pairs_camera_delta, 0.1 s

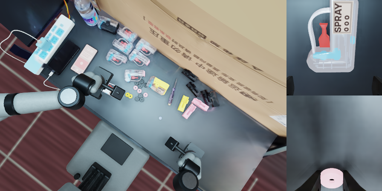R 196 258 801, 12 17 98, 59 -80 6, 18. L -169 -43 763, 1 9 100, -48 88 -7, 67. Camera 834, -1 -8 -100

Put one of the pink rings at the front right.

R: grip=-13 | L: position x=+0 y=+0 z=+0 rotation rx=+0.1 ry=+0.0 rz=+0.0 grip=+1
